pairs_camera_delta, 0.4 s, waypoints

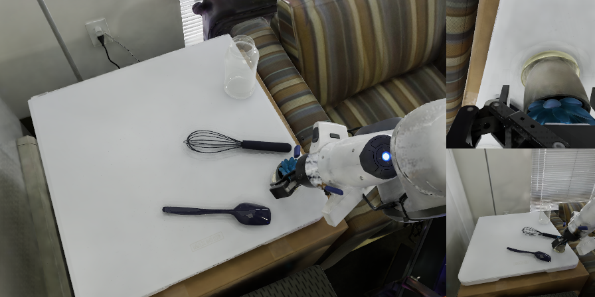R 150 63 927, -28 15 95, -74 59 -32, 88. Camera 875, 0 -48 -88

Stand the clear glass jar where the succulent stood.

position x=+9 y=-38 z=-78 rotation rx=-0.2 ry=-0.6 rz=-2.7
